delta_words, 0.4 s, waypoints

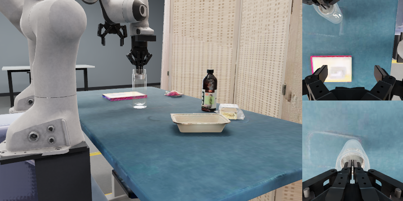R -55 80 1179, 0 100 0, -88 0 -47, 3. L -192 -40 1276, -1 100 -3, -89 -2 -46, 85. Camera 258, 0 19 98, 100 0 0

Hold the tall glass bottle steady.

R right 0 tipaway 0 open 14
